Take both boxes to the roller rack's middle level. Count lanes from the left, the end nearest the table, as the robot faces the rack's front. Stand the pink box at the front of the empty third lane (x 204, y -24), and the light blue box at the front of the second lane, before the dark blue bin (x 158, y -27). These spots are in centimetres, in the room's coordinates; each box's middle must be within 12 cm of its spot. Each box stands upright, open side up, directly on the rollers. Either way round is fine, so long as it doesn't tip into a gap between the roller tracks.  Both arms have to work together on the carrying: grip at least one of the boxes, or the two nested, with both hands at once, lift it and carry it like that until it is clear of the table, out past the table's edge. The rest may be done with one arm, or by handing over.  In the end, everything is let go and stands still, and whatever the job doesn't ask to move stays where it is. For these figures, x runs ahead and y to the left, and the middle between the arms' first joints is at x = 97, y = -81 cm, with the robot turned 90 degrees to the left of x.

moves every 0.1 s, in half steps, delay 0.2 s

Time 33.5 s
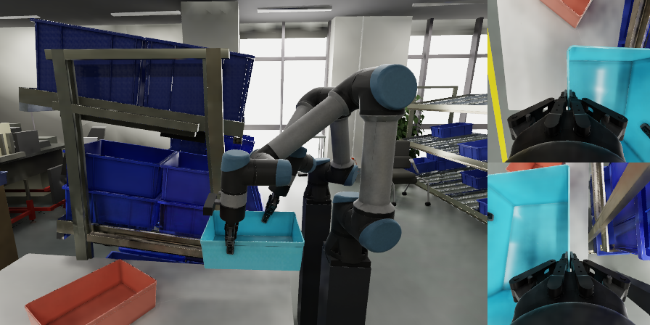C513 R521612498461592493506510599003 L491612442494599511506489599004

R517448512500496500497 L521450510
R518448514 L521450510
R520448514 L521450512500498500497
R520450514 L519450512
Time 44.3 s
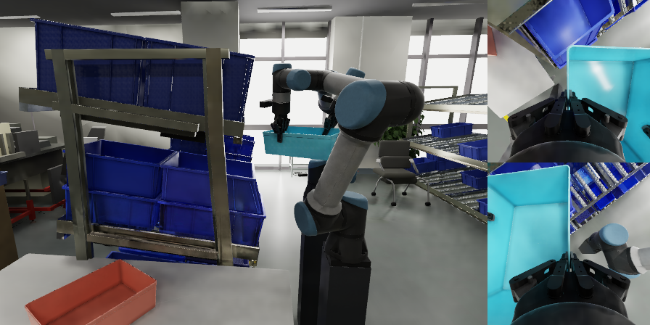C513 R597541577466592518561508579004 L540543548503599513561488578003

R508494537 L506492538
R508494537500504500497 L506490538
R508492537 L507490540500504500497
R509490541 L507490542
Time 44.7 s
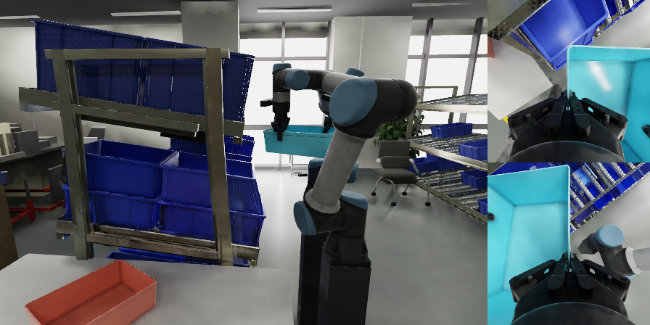C513 R598540581466592518562508578004 L541542554503599514562487578003

R509490545 L507488545
R507488547 L507488547
R506490538 L506490536
R504490538 L506490536
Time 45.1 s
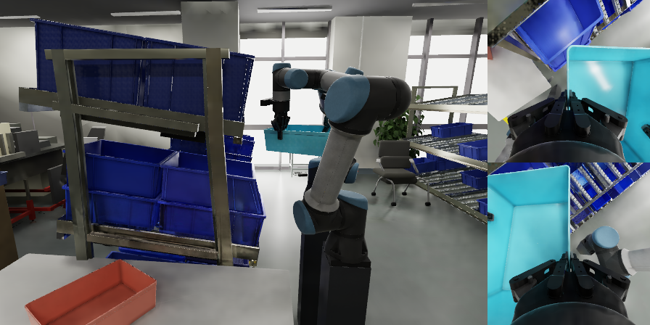C513 R599539586466592519563507577004 L542541559503599513563487577003

R504488538 L506488536
R505488540 L506488536
R505488542 L506488536
R505488540 L506488536
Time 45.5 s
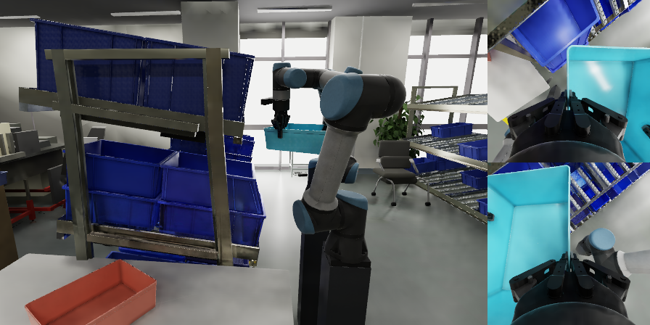C513 R599538590467592519563507577004 L543541563503599513563487577003

R504488538 L506488534
R502488532 L505490528
R501488528 L503490524
R501490526 L502490522502500498497
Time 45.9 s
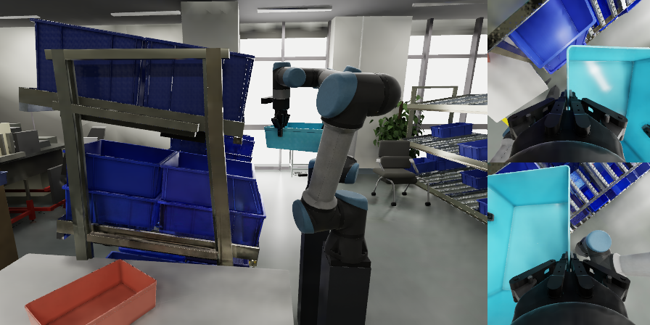C513 R600537594467592519563507577003 L543539567504599513563487577003

R501490524 L502490520
R501490524 L504490518
R501490522 L504490516
R500490520 L504492514
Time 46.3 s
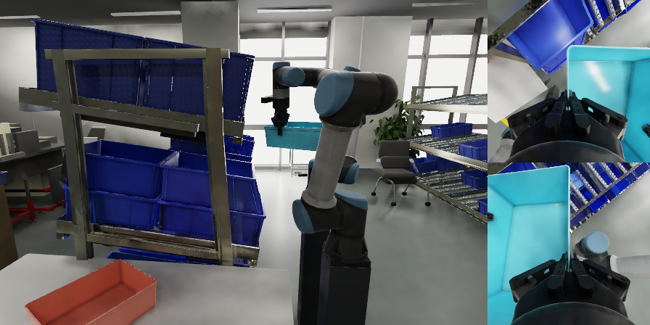C513 R600536597467592519563507577003 L543539570504599514563487577003

R500490520 L504492514
R500492518 L503492512
R500492516 L503492512
R500492516 L503494510
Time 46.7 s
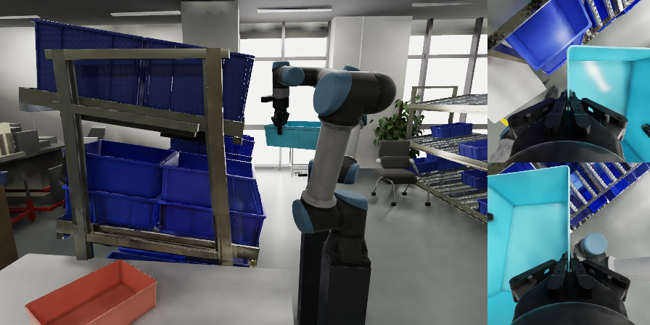C513 R600535599467592519563507577003 L544538572504599514563486577003

R502494514 L503494510
R502494514 L503494508
R501494512 L503494508
R501494512 L503494506
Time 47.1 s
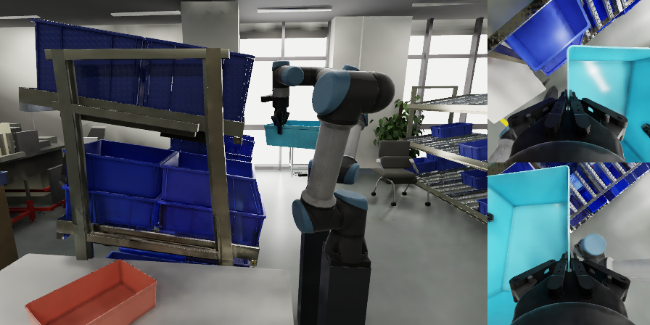C513 R600535601467592519563507577003 L544538573504599514563486577003

R499494512 L503494506
R499494512498498500497 L503494506
R499494512 L503494506
R501494512 L505494506500498500497
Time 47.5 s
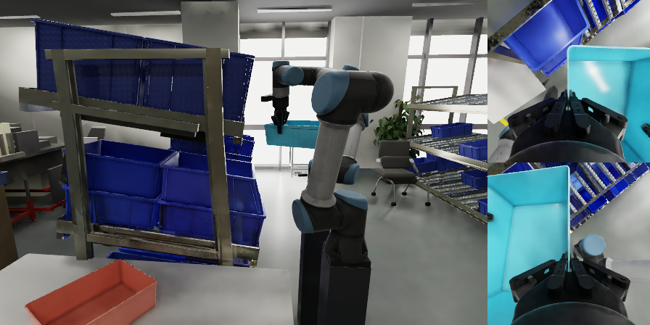C513 R600534602467592519563507577003 L544537574504599514563486577003

R501494512 L505494506
R501494510 L505494506
R501494510 L503494506
R501496508 L502496504
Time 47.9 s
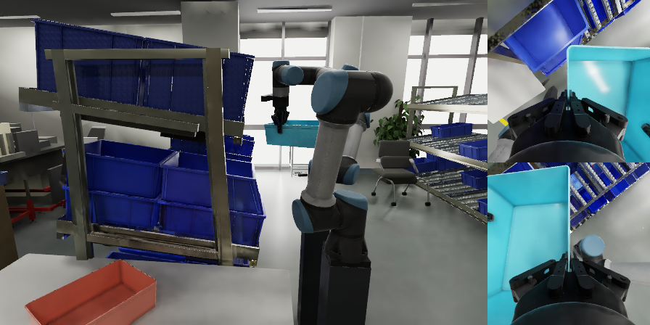C513 R600534603467592519563507578003 L544537575504599514562486577003

R501496506 L502496502
R500496504 L502496500
R502498502 L502496500
R502498502
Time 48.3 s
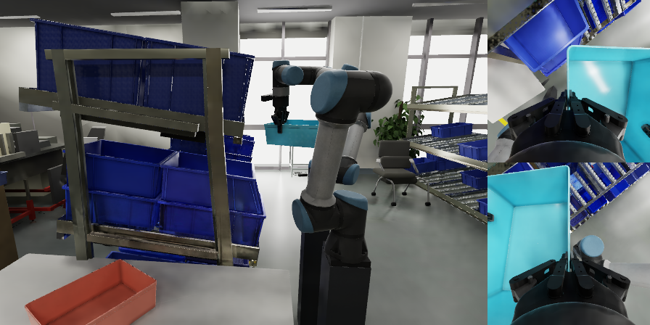C513 R600534604467592519563507578003 L544537576504599514562486578003

hold
hold
hold
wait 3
L500502498500500500540
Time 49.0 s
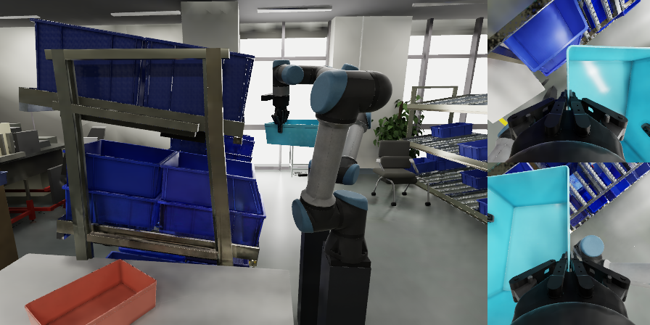C513 R601533604466592518563508578004 L544536576504599514562486577004

L500502498500500500540
L500502498500500500540
L500502498500500500540
L500502498500500500538
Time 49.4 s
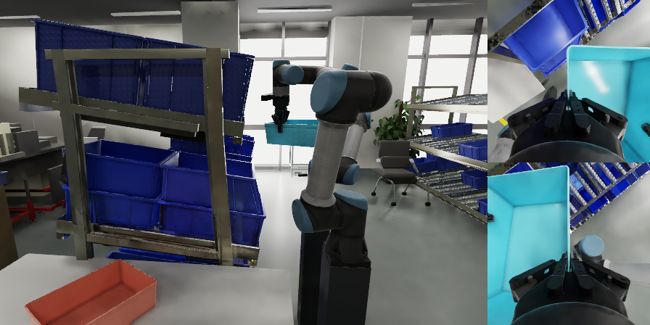C513 R601533604466592518563508578004 L544536576504599514562486577008

L500500500500500500523
L500500500500500500508
L500500500500500500507
hold
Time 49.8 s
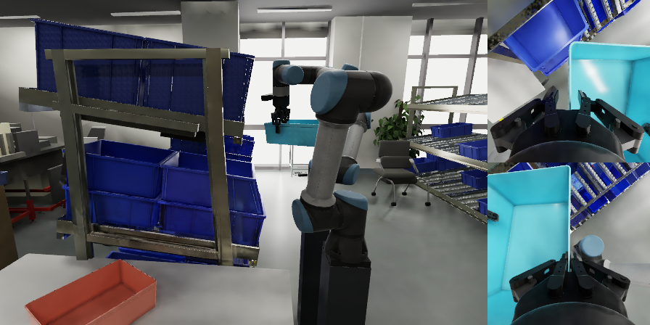C513 R601533604466592518563508578003 L544536576504599514562486577045

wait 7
L498488498
L498476498
L498464496
L498456496
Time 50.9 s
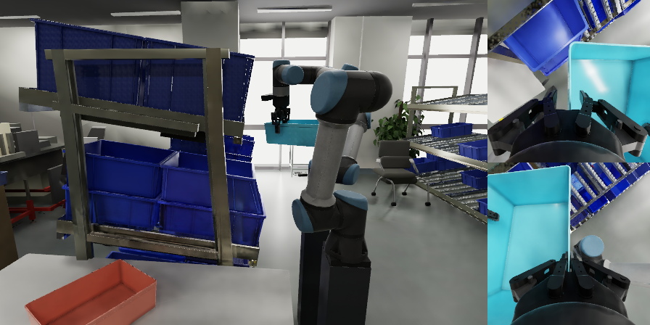C513 R601533604466592518563508578003 L544536576504599514562486577050

L497452494
L497454494
L497454494
L497454494
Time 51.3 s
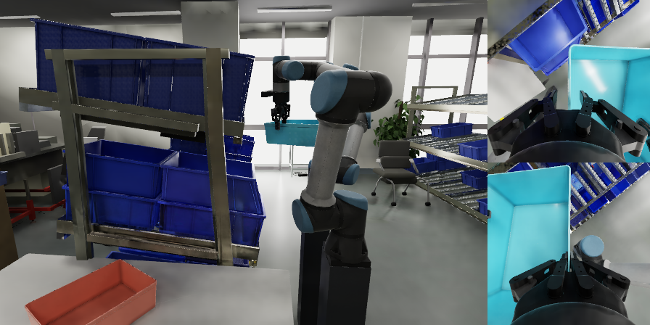C513 R601533604466592518563508578003 L544531575504599514562486577050

L498452496
L498452496
L498450496
L498454496
